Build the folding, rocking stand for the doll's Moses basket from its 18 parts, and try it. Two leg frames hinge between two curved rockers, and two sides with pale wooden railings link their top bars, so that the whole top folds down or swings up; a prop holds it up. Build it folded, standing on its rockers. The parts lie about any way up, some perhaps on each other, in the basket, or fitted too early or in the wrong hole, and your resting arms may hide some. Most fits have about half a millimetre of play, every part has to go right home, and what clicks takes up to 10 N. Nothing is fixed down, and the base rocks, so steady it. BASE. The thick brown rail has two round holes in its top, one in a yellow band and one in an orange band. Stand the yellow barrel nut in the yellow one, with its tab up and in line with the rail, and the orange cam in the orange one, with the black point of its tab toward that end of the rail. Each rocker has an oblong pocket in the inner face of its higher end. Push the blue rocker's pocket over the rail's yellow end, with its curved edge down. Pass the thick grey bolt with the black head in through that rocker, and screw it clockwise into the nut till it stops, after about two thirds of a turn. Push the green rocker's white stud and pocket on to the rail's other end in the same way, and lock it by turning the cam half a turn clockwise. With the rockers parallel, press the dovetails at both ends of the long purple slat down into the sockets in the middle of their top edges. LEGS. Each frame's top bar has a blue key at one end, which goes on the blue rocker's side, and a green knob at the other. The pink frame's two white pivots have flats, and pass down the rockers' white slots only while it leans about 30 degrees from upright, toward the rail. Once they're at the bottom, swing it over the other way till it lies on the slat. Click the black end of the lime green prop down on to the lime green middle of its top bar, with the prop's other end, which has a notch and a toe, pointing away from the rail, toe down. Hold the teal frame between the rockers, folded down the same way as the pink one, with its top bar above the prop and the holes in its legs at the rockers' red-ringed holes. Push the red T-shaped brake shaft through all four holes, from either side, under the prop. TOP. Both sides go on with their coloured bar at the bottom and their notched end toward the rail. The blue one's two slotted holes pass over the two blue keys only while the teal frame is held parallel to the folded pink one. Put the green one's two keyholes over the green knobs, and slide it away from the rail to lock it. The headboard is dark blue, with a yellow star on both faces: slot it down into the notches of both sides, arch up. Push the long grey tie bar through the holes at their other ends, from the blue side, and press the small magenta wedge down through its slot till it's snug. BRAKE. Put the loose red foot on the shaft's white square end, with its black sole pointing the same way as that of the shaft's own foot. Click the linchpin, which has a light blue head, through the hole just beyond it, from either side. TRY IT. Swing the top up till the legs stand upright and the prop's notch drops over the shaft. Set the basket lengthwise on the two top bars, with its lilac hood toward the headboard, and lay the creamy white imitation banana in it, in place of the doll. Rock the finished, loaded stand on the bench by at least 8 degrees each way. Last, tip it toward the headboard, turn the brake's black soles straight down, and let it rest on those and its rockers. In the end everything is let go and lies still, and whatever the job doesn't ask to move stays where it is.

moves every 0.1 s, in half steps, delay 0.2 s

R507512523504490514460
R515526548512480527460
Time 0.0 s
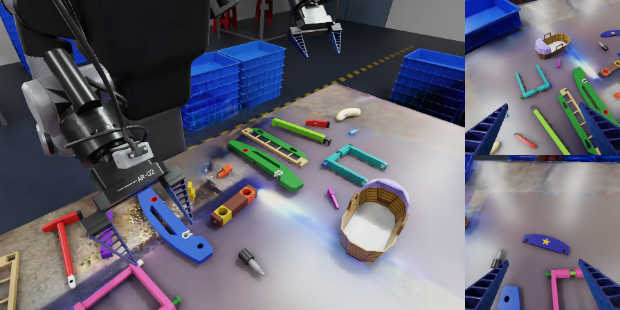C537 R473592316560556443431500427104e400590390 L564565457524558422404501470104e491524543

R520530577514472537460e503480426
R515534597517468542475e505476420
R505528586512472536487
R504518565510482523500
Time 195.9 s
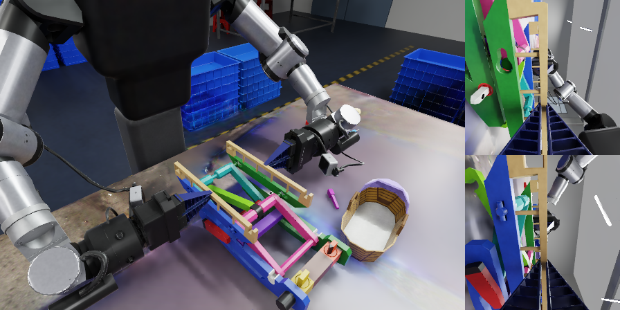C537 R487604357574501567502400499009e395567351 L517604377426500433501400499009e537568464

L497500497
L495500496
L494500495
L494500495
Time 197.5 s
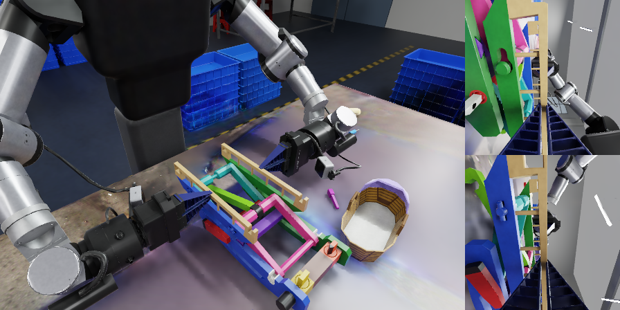C537 R487604357574501567502400499009e395567351 L513604374426500433501400499009e537569464

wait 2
L499500502
L497500503
L496500505
L495500506
L495500506
L495500506
L495498506
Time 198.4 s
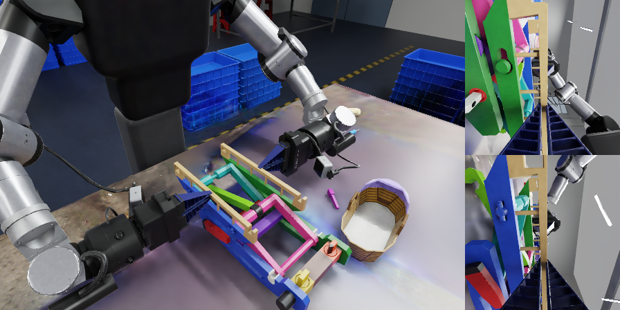C537 R487604357574501567502400499009e395567351 L513604375426500433501400499009e537569465

L494498508
L494498508
L495498506
L496498505
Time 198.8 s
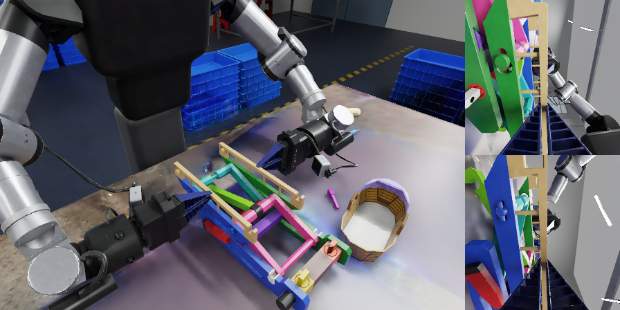C537 R487604357574501567502400499009e395567351 L512604376426500433500400499009e537569467

L495498506
L495498506
L496498505
hold
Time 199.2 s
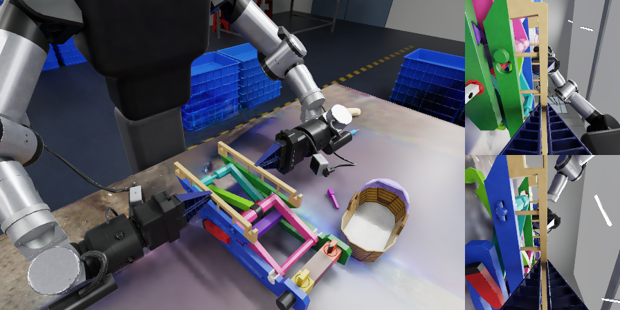C537 R487604357574501567502400499009e395567351 L511604377426500433500400499009e537570469

hold
hold
L500498500499500502516
L500498500499500502516
L500500500500500500513
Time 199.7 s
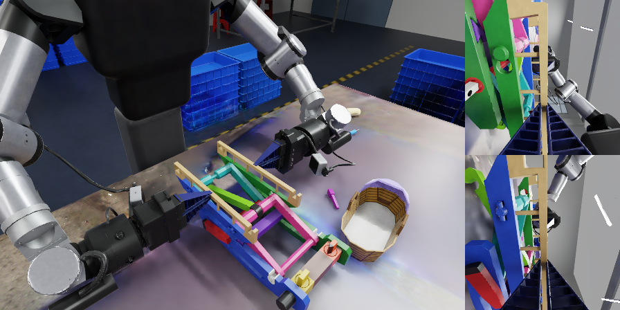C537 R487604357574501567502400499009e395567351 L511604377426500433501400499010e537570469

hold
hold
hold
hold
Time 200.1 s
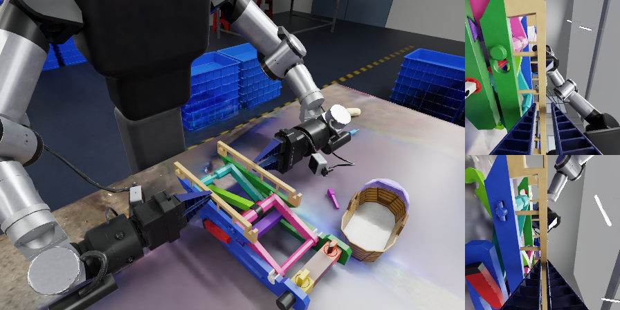C537 R487604357574501567502400499009e395567351 L510604377426499433501400500023e537570469

L516502513
L530502527
L536502529
L531500525
L518498512
L509498502
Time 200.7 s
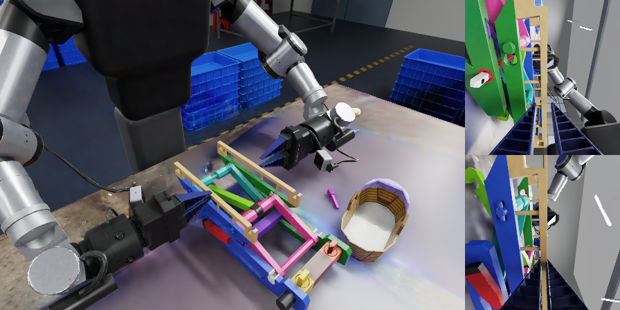C537 R487604357574501567502400499009e395567351 L515605382426500433501400499024e538569470

hold
hold
L498496499
L498496499
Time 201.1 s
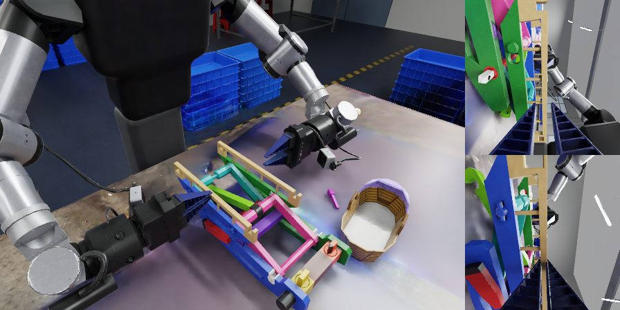C537 R487604357574501567502400499009e395567351 L517605383426500433501400499024e538568470

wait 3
R497504503497500497492
R495508506494500495492
R492510509493500492492
R491510508493500492492
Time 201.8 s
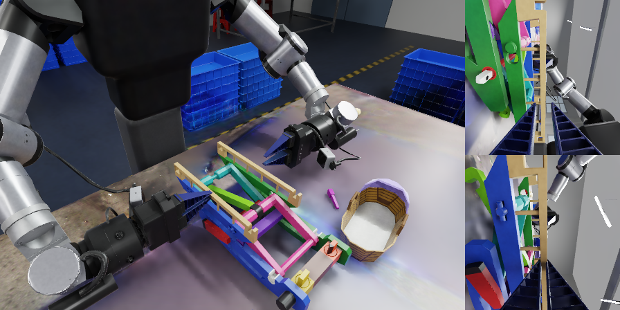C537 R486604357574501567500400501009e395567352 L517604383426500433501400499024e538568470

R491510508494500495492
R491510508494500495492
R493506505
R496502502
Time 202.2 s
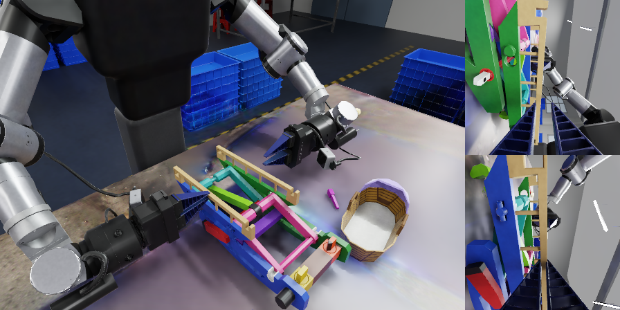C537 R485607359574501567495400507009e394568353 L517604383426500433501400499024e538568470

hold
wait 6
R499500502500500500514
R500500500500500500514
R500500500500500500511
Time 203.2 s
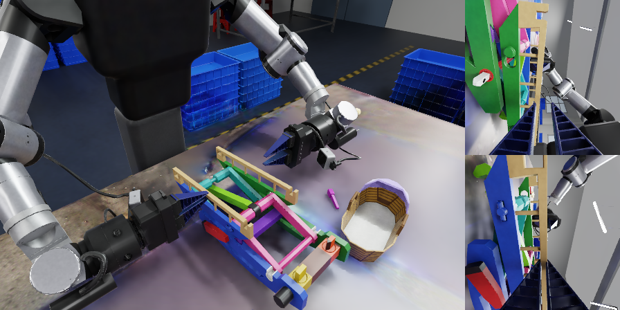C537 R484607359574501567495400507011e394569353 L517604383426500433501400499024e538568470

hold
hold
hold
hold
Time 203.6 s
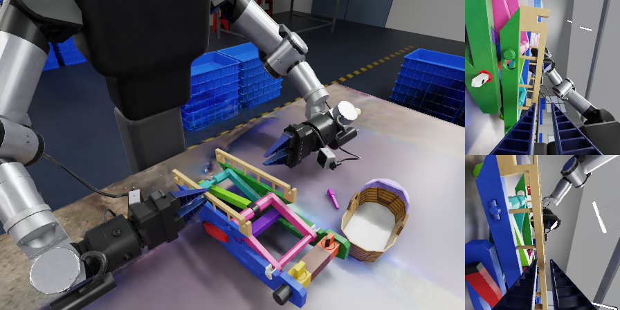C537 R484607359574501567495400507021e394569353 L517604383426500433501400499024e538568470

R484500485
R468500469
R464500461
R468500464
R483500479
